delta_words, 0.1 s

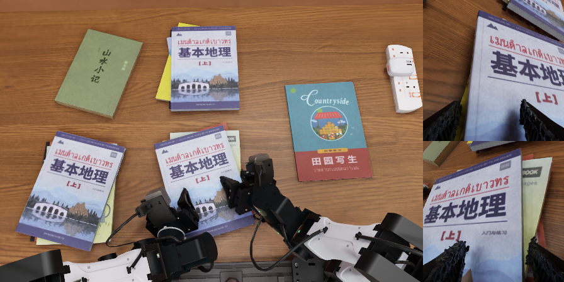R 55 846 193, -55 54 64, 83 42 36, 53. L -88 851 147, -1 53 85, 88 -40 25, 52. Camera 897, 0 95 32, 100 0 0

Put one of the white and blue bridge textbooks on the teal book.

R left 25 up 11 near 15 tipnear 2 ccw 6 tipleft 5 close 1 L right 27 up 11 away 1 tipnear 1 cw 1 tipright 7 close 1
